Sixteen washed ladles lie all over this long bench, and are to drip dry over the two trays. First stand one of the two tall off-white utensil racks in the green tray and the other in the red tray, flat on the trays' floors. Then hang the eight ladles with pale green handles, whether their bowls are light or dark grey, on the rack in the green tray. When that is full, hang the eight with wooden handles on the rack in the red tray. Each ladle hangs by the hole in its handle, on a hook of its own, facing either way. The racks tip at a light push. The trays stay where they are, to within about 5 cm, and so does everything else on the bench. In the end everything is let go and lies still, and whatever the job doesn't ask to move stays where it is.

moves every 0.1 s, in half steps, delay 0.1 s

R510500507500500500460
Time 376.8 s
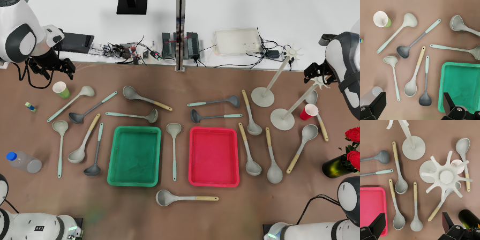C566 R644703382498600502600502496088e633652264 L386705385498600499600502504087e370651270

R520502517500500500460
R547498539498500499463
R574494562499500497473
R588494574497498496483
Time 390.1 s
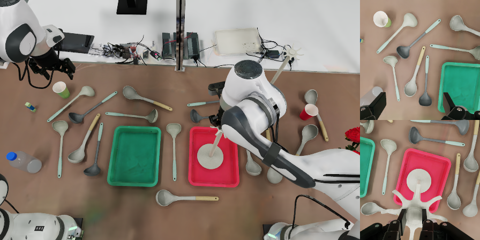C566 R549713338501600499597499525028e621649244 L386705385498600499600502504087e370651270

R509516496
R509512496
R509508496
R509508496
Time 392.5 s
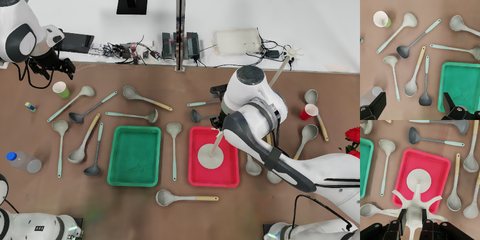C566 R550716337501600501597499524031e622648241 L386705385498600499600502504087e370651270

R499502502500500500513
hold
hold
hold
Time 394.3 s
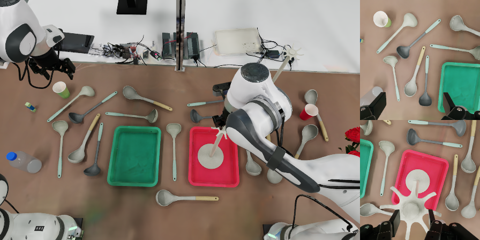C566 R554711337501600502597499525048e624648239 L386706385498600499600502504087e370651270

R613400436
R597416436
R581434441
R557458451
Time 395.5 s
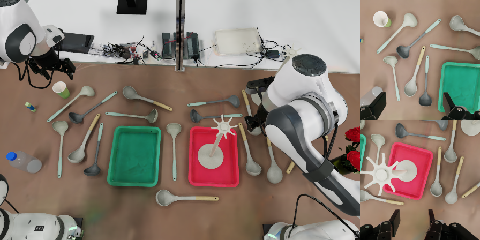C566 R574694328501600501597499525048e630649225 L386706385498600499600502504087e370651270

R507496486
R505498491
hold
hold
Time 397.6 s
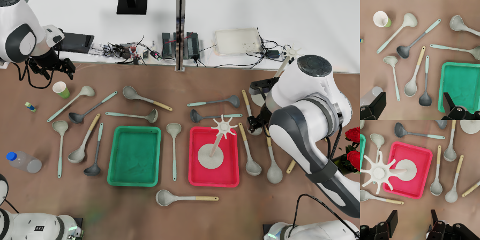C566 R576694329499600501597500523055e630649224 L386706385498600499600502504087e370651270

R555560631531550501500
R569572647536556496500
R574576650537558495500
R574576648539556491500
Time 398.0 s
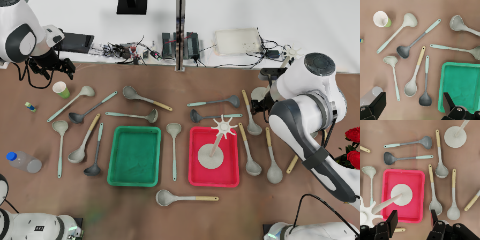C566 R584701349498599517600502500055e629649227 L386706385498600499600502504087e370651270

R572574647540556489500
R571572644541554486500
R569572643544550485500
R572572642544546480500
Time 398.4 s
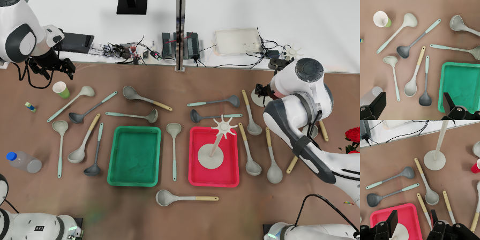C566 R596712373510593535596500472055e627648235 L386706385498600499600502504087e370651270

R572574642544544480500
R570572637543538480500
R565572634543534480500
R560564627541528479500
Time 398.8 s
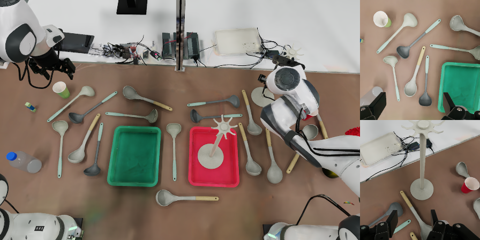C566 R610723394530581550587498451055e626649248 L386706385498600499600502504087e370651270

R555558627541524479500
R549550621542520477500
R545546616542518477500
R541542606537516477500
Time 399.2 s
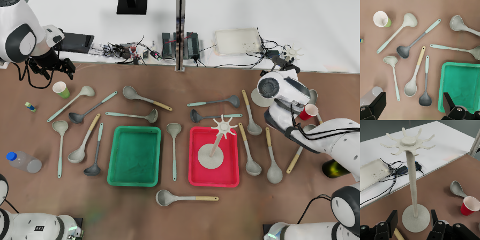C566 R622733410547566559580497440055e627653264 L386706385498600499600502504087e370651270

R539538598534514479500
R524524578525510484500
R512514563520506488500
R499500545515502490500
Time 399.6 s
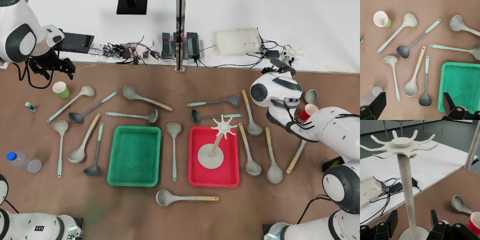C566 R631742422557553563575499434055e628658277 L386706385498600499600502504087e370651270

R492492532513500493500
R487486520510500494500
R484484514507498495500
R481484510507498495500
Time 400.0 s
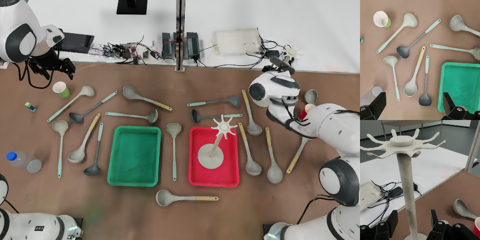C566 R633743426558551564574499433055e628661281 L386706385498600499600502504087e370651270

R482486509507498495500
R482488509507498495500
R483488507506498497500
R486492506
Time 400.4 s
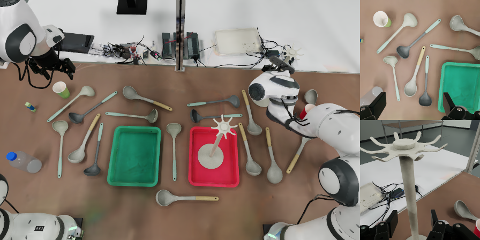C566 R632742426558549564574499433055e628661281 L386706385498600499600502504087e370651270

R491494504
R496498503
hold
hold
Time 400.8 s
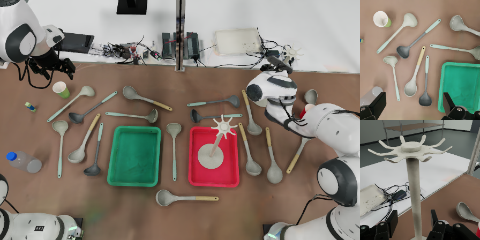C566 R630741427559548566575500433055e627661281 L386706385498600499600502504087e370651270

hold
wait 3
R515512519
R530522536
R538530547
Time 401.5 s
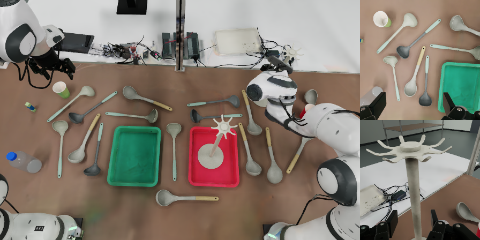C566 R631742428559547565574500433055e627662282 L386706385498600499600502504087e370651270

R539536550
R528532544
R519524537
R508514523
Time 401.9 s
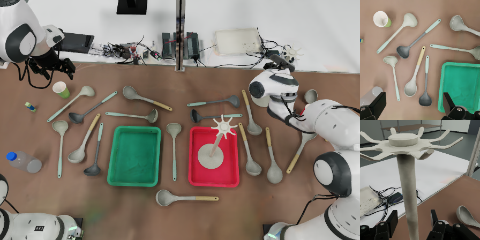C566 R637746433560547564573499432055e628665287 L386706385498600499600502504087e370651270

R502508513
R499504506
R498502504
hold
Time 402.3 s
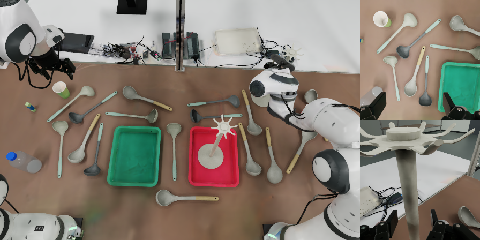C566 R638747435560547565573499432055e629666289 L386706385498600499600502504087e370651270

hold
hold
hold
hold
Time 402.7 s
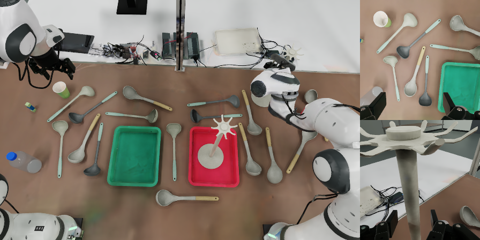C566 R638747435559547565574500433055e629666289 L386706385498600499600502504087e370651270

hold
R496498498
R496498498
hold
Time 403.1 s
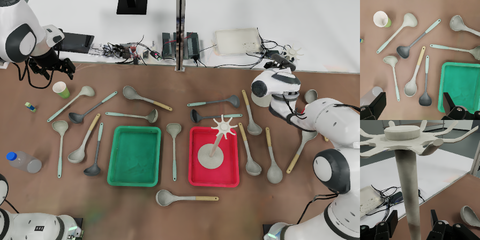C566 R638747435558548566575500434055e630666289 L386706385498600499600502504087e370651270

hold
hold
R502498496
hold
R502500496499502497460
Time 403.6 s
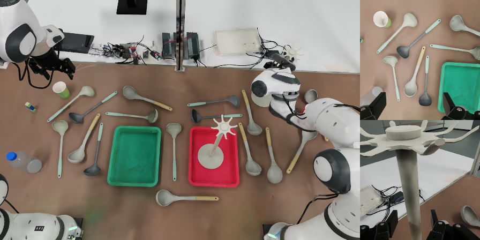C566 R638747435558548566575500434055e630666289 L386706385498600499600502504087e370651270

R502500496499502497460
R502500496499502497460
R502500496499502497460
R501500498499500497468
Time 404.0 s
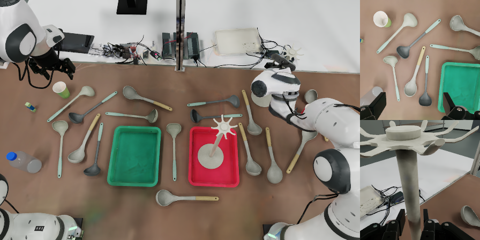C566 R638747435558548566575500433027e630666289 L386706385498600499600502504087e370651270

R501500498499500497478
R501500498498500499480
R501500498498500499480
R501468498500500500480
R499434497500498500490
R492408494500494500490
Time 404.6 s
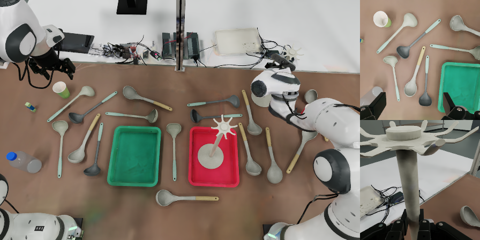C566 R638747435559548566575500433020e630666288 L386706385498600499600502504087e370651270

R485390490500490500490
R462396478499484502490
R441410466500478504490
R414434445500476504490
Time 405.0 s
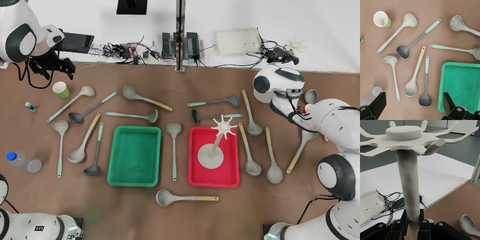C566 R635733435557546569578498437020e629662283 L386706385498600499600502504087e370651270

R394448430497476505490
R380454418497476505490
R371454411498478504490
R367452409498480504490
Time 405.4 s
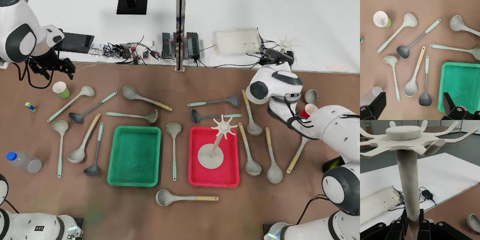C566 R619726428548546575584499447020e627657274 L386706385498600499600502504087e370651270

R365450408498480504490
R370450408498482504490
R371452409499484502490
R373454410499486502490
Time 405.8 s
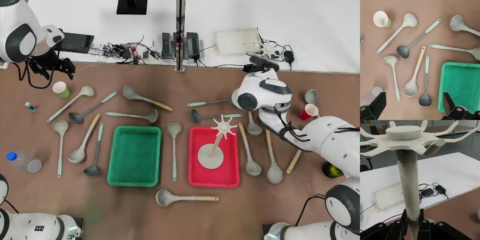C566 R597721416539547579590499456020e624653265 L386706385498600499600502504087e370651270

R372458412499486502490
R372464417499486502490
R371468418499486502490
R371474423499486502490
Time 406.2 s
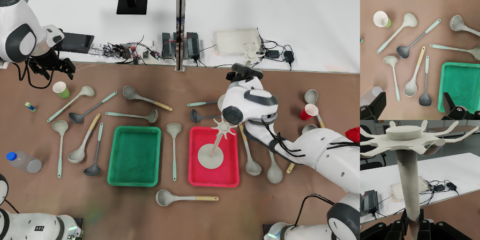C566 R575717404532547582593499464020e620651258 L386706385498600499600502504087e370651270

R370480425499486502490
R368486428499486502490
R367490430499486502490
R366494433498486504490
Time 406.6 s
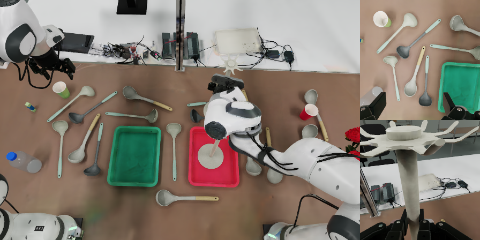C566 R554716392525547585596498473020e618651255 L386706385498600499600502504087e370651270

R361500438499486506490
R355504444499486506490
R353508449498486508490
R349508452498486508490
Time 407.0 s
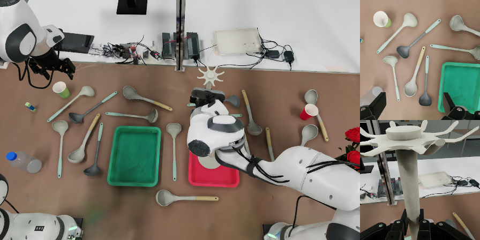C566 R534717380517547587598496482020e614652254 L386706385498600499600502504087e370651270

R345508454500486509490
R344508453501486507490
R341508454501484507490
R339508453501484507490
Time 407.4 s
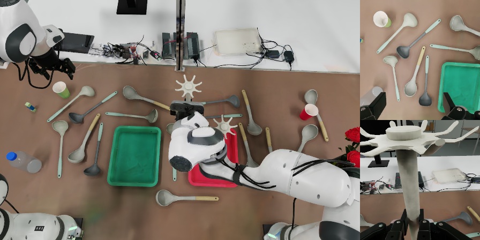C566 R513720369509548587600497491020e609654259 L386706385498600499600502504087e370651270

R339508453501484507490
R340508452501484507490
R340510452501486507490
R338512451501484507490
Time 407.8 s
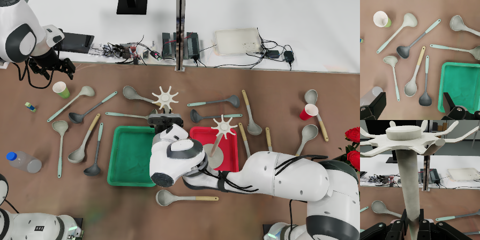C566 R491723358500547588600497501020e601659264 L386706385498600499600502504087e370651270

R338514451498484508490
R340520452499484506490
R344522453499482506490
R364524462498482504490
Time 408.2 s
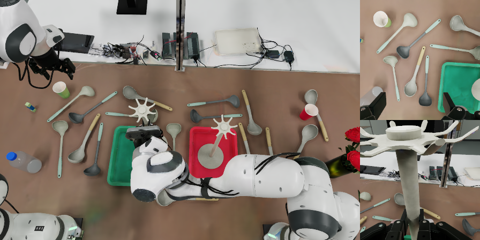C566 R470727348491547588599498511020e591666268 L386706385498600499600502504087e370651270

R382526471499484502490
R413524488499488502490
R433520498499490502490
R454516505501492503490
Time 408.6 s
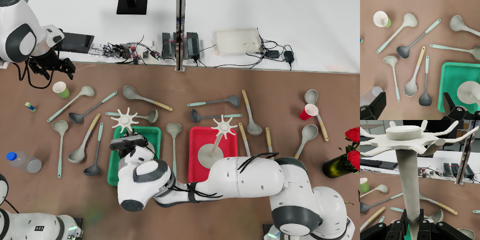C566 R455732341484548586598499519020e583673270 L386706385498600499600502504087e370651270

R466512509501492503490
R472506510501494503490
R475502509501494503490
R477496508500494504490
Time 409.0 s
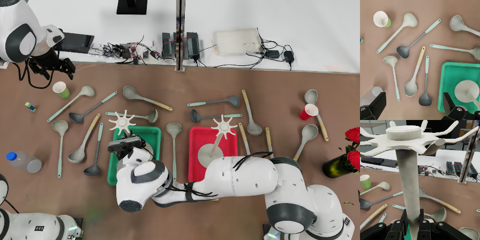C566 R453736340483548586598498521020e581675271 L386706385498600499600502504087e370651270

R477492508500494504490
R477490508500496504490
R479490509
R479490509
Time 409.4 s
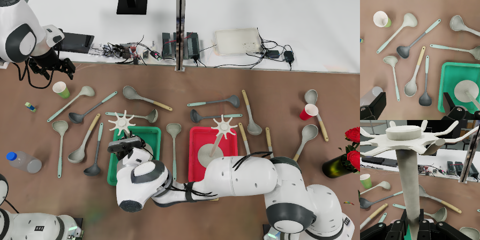C566 R452736340482548586598498522020e580675272 L386706385498600499600502504087e370651270

R482492509
R487494507
R492498502
R496500500
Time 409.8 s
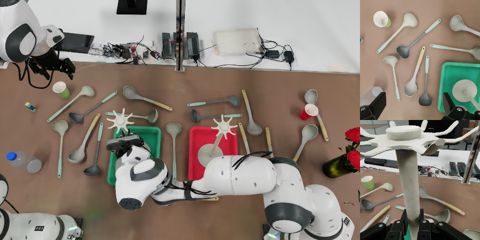C566 R450735342480548585597500523020e580676272 L386706385498600499600502504087e370651270

hold
hold
hold
hold
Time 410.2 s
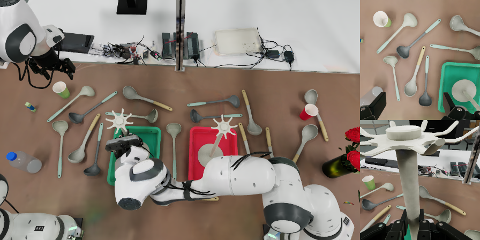C566 R449735341480548585597500523020e579677272 L386706385498600499600502504087e370651270

hold
R503514499
R504528497
R504544497
R504556497
R503556495
R503550495
